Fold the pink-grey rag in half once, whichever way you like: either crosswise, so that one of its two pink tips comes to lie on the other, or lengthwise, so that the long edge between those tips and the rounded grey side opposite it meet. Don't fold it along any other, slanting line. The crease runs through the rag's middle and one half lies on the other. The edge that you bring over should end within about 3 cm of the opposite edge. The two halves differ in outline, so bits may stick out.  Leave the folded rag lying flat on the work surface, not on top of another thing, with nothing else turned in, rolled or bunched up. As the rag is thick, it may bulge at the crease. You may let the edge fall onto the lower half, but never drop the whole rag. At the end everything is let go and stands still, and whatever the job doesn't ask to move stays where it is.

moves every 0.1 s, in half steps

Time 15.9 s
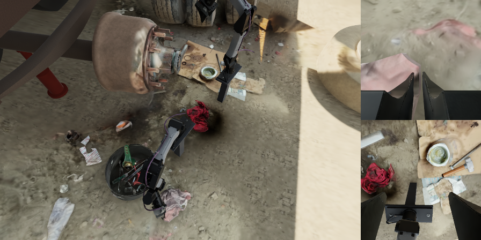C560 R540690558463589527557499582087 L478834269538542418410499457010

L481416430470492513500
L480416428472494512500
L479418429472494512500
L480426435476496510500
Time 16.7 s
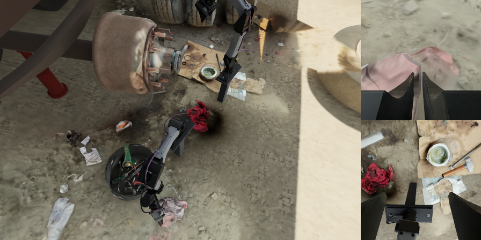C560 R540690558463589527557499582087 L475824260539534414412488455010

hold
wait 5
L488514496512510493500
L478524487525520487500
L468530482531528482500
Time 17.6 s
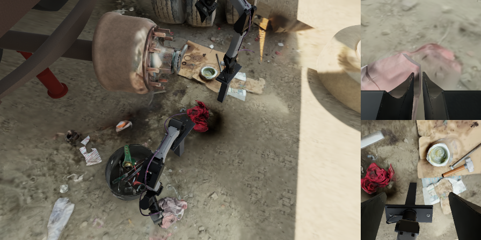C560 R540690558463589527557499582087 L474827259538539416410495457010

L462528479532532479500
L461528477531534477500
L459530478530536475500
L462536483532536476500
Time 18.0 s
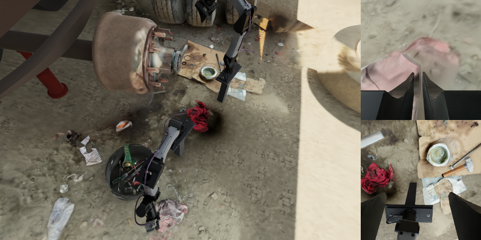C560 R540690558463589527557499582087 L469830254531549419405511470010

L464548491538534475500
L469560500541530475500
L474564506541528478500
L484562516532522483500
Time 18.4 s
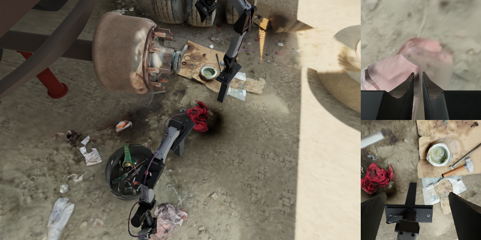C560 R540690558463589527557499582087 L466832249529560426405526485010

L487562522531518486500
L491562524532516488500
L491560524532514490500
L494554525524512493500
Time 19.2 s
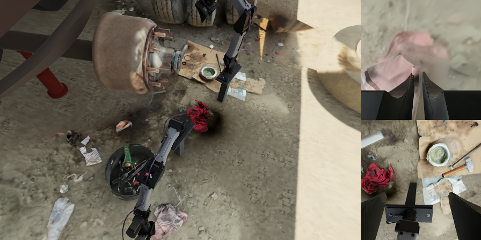C560 R540690558463589527557499582087 L463838248530575442407537500010

L495550526517508497500
L498544527511506498500
L499542529511506498500
L500542528511506498500
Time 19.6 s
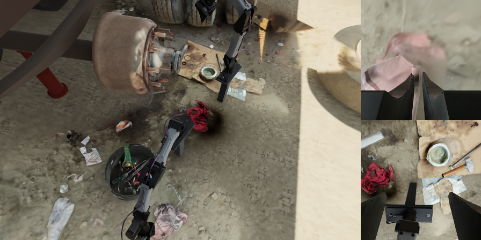C560 R540690558463589527557499582087 L463839248530577443407537502010

L501542530511506498500
L504538530511504498500
L504528523508502498500
L503514512
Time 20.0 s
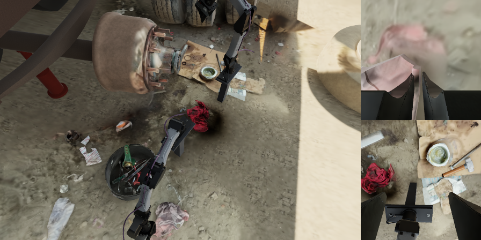C560 R540690558463589527557499582087 L463843250529578445407538504010

L500508507
L500506507
L500506507
L500506507
L500506507
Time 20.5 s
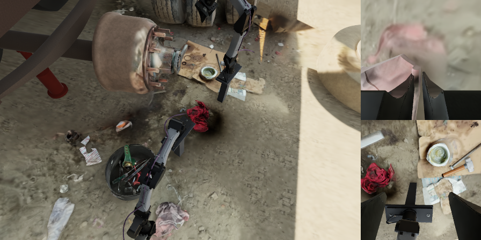C560 R540690558463589527557499582087 L463843251529579446408538505010

L500504504
L500504504
L499504503
hold
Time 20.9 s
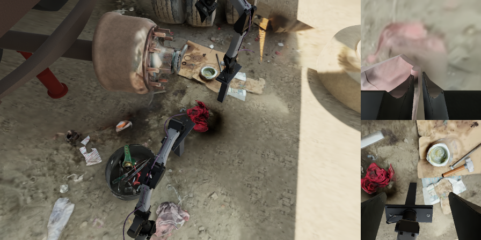C560 R540690558463589527557499582087 L463844251530579446408538505010

hold
hold
hold
hold
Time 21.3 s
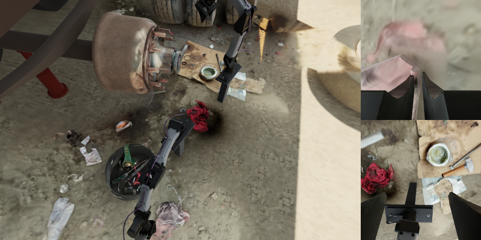C560 R540690558463589527557499582087 L463844251530579446408538505010

hold
hold
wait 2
L500494500491500512500
L500490500484500524500
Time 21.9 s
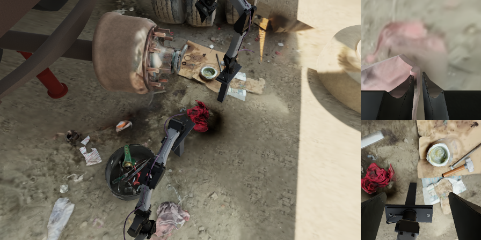C560 R540690558463589527557499582087 L464844251529577443407537503010

L503484505481502535500
L499482505482502541500
L499480505484502544500
L499478505484502544500
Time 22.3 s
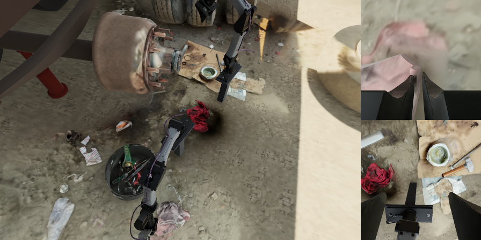C560 R540690558463589527557499582087 L464844252515572432402521500010

L500474504483502545500
L502472503482500544500
L505472504482498544500
L507470503479498543500
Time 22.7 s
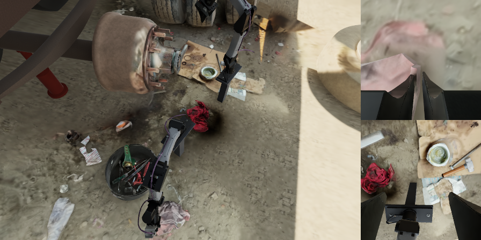C560 R540690558463589527557499582087 L464842253500564423400500500010

L508468502479498543500
L510468501478498541500
L508476498485498530500
L505488501495498519500
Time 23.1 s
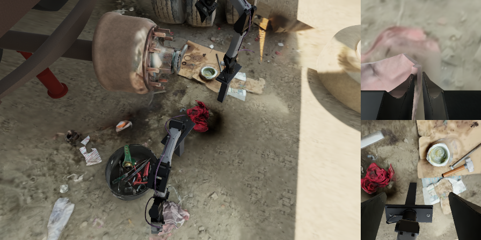C560 R540690558463589527557499582087 L465839253491554417401483500010

L503492501499498510500
L506490499498498508500
L508488498499498505500
L508488498499498505500
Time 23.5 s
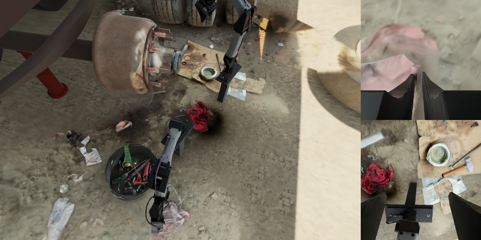C560 R540690558463589527557499582087 L464840254489554417402481500010

L509488495
L508486493
L506486490
L503486489
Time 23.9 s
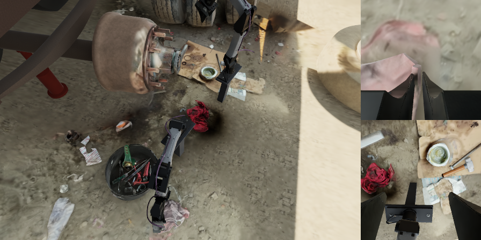C560 R540690558463589527557499582087 L465840255488555417402479500010

L500486488
L500486488
L500486488
L505484492487496510500
L509482495479492519500
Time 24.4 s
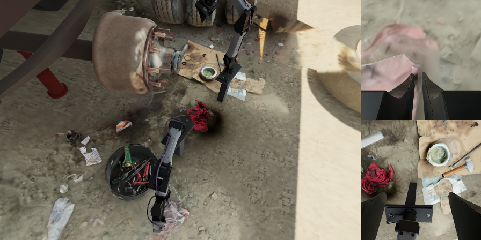C560 R540690558463589527557499582087 L466837253488550414403476500010

L510492501483492522500
L511516522488492523500
L511534538490494527500
L509546546494494525500
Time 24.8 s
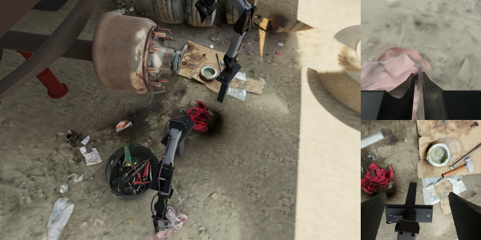C560 R540690558463589527557499582087 L467831250488535407406465499010

L507550543503498517500
L499542533508500509500
L496536525508502505500
L496536525507502500500
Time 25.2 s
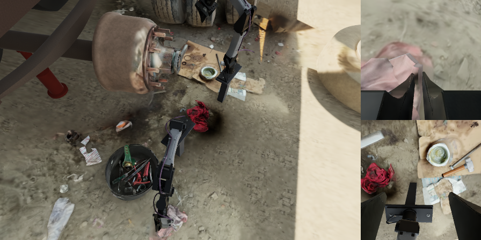C560 R540690558463589527557499582087 L468833252488532406409458498010

L498536524507502500500
L498536524507502500500
L497532523505502501500
L499524517
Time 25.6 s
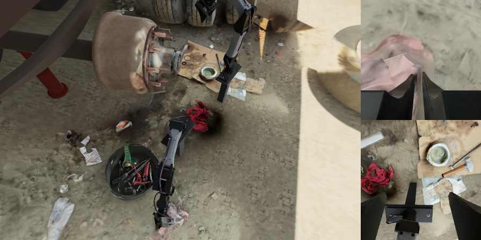C560 R540690558463589527557499582087 L468836254486534407410457498010

L499514510
L499506503
hold
hold
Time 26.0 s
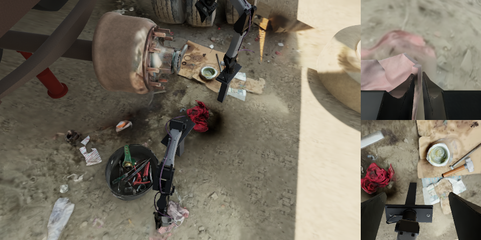C560 R540690558463589527557499582087 L468837255486535407410457498010

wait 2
L505500504500490493500
L509502507500478488500
L517502509500468484500
L521504511501464483500
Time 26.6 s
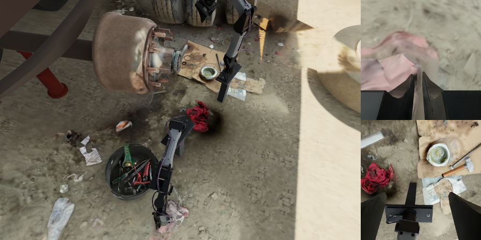C560 R540690558463589527557499582087 L468837255495534406408461491010

L524504513503460482500
L529504513503458482500
L527502510503468486500
L525500506504478491500
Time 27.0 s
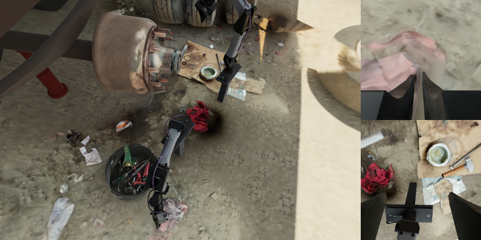C560 R540690558463589527557499582087 L469837256510534406408467478010

L522500506503486493500
L516500504503490493500
L514500503504492495500
L514500503502492496500
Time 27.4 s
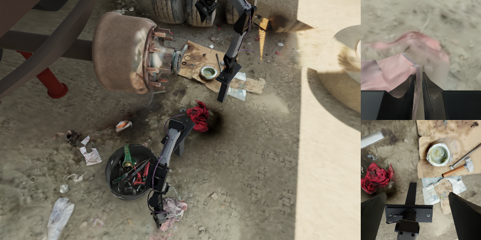C560 R540690558463589527557499582087 L471837257514534407409468475010

L511498503502494496500
L508498502
L503496501
L499494498
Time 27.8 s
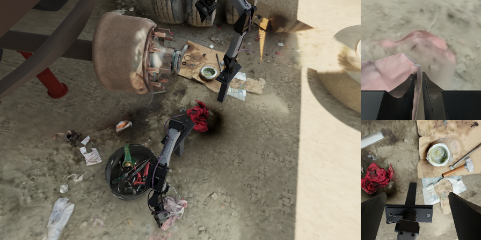C560 R540690558463589527557499582087 L473838258518535408409471471010

L497492495
L493490492
L491488489
L491488489
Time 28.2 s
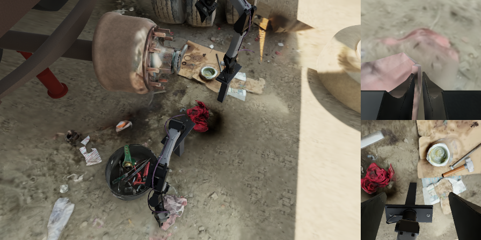C560 R540690558463589527557499582087 L473839259518536409409472471010

L491488489
L491488489
L487486487507508491500
L483486482515514479500
L477482481522518471500
L474480480524522467500
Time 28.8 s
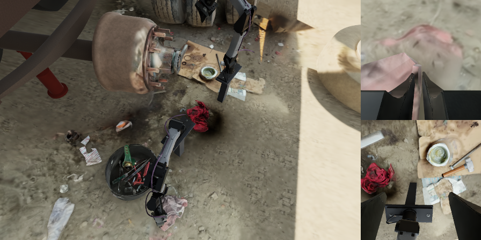C560 R540690558463589527557499582087 L472839258518546413405486473010

L471480478524522467500
L471482475523522468500
L470486469523522468500
L468486466524520470500
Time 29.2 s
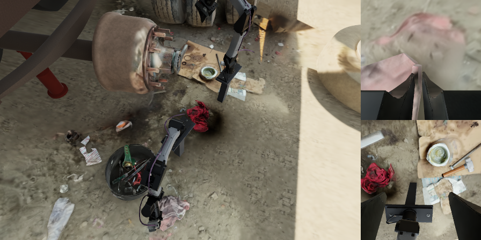C560 R540690558463589527557499582087 L470841258520560422402510483010

L467486459524518470500
L466484455520516472500
L472480456506510483500
L478488464508508486500
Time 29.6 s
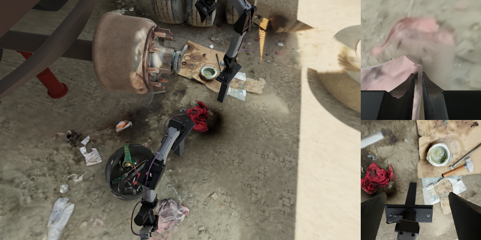C560 R540690558463589527557499582087 L466840254522568430404526494010

L489506481517504485500
L490514483520504486500
L490524487519504489500
L493538500522504487500
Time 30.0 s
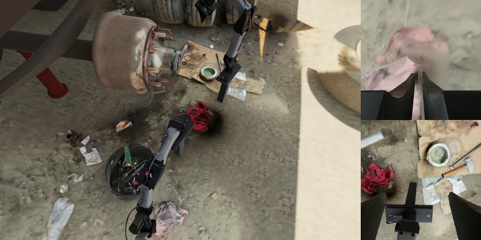C560 R540690558463589527557499582087 L464838250526575439406533501010

L495548508525502487500
L496542509517502490500
L497534507507500496500
L498528508
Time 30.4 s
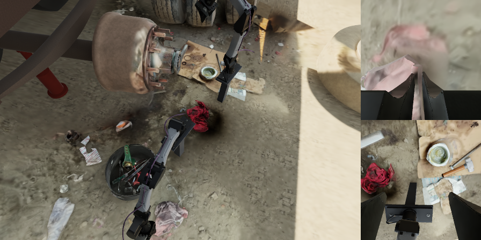C560 R540690558463589527557499582087 L463840250529579446407538506010

L500526507
L500528512
L501530513
L502528515
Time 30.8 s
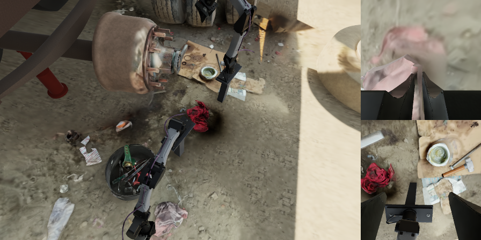C560 R540690558463589527557499582087 L463841250529579446408538505010

L503522512
L504518511
L503516510
L503516510
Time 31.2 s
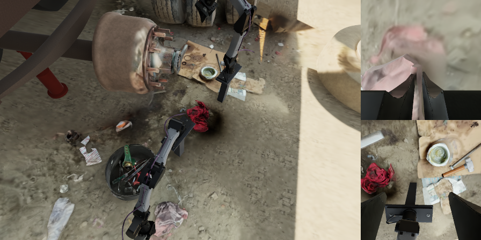C560 R540690558463589527557499582087 L463842250530578445408539505010

L503514510
L502512508
L501508506
L503506505
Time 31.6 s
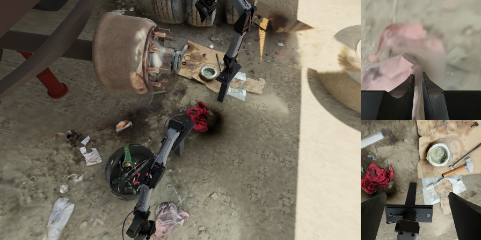C560 R540690558463589527557499582087 L463843251530578446408539505010

L502504503
hold
hold
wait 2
L504488502483498503500
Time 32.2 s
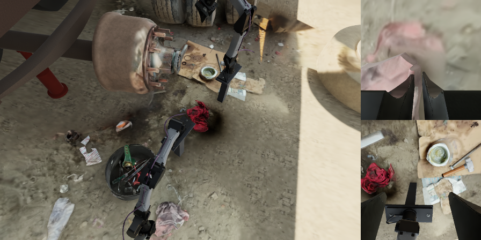C560 R540690558463589527557499582087 L463844251529578445408538504010

L506478506468496505500
L508466509461494505500
L513458511461492505500
L521450511462486506500
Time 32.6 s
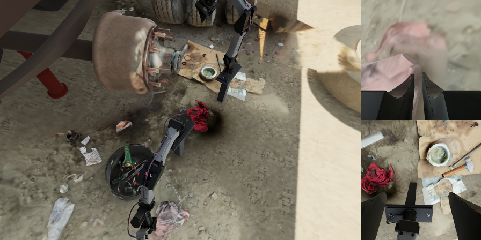C560 R540690558463589527557499582087 L464843253525565428405531495010

L523442507462480506500
L523434503459478510500
L520424495455476515500
L521416488455472518500
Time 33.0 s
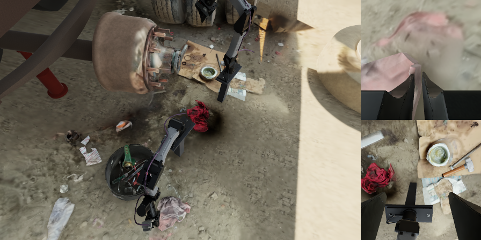C560 R540690558463589527557499582087 L469841259526553419404522483010

L518408480454470520500
L520404479452468524500
L522402478452466524500
L528404481455464527500
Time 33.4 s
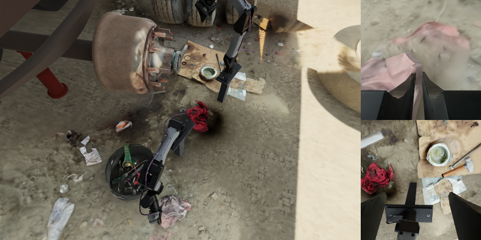C560 R540690558463589527557499582087 L473835263531540414405506469010

L531404482455462529500
L520414474465470523500
L507424465474480515500
L498430457480486510500
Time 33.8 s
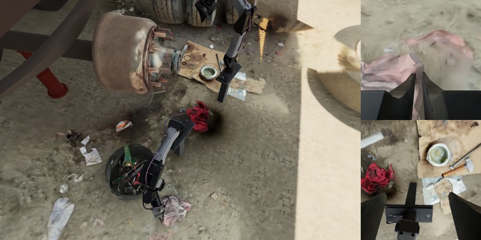C560 R540690558463589527557499582087 L476832265537534413409495459010

L495432456481490507500
L495432456482490506500
L495434456482490506500
L494440459484492505500
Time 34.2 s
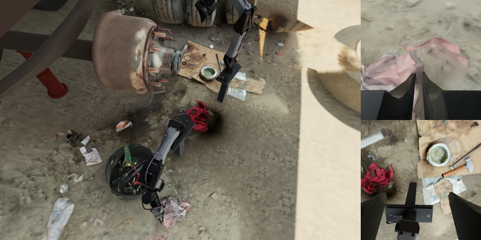C560 R540690558463589527557499582087 L476828263538531413410491457010

L497458472489494502500
L500480484494498501500
L500492493
L500498496
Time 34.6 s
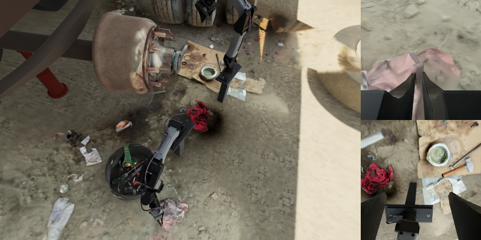C560 R540690558463589527557499582087 L475824260540529413411489456010

L498498497
L498498497
L498498497
L498498497
L498500497
L496500498
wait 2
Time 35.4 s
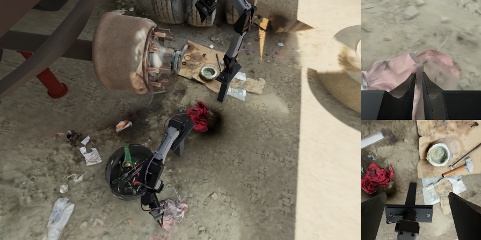C560 R540690558463589527557499582087 L476824260540528413411488456010

hold
L511492514492494502500
L521486527486488504500
L532492542488482503500
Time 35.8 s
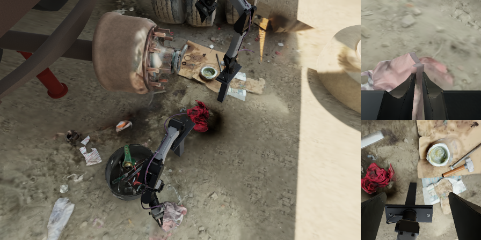C560 R540690558463589527557499582087 L476820259541522411413482455010

L533506548496484500500
L531510549498482501500
L530514547500482500500
L528514544502480499500
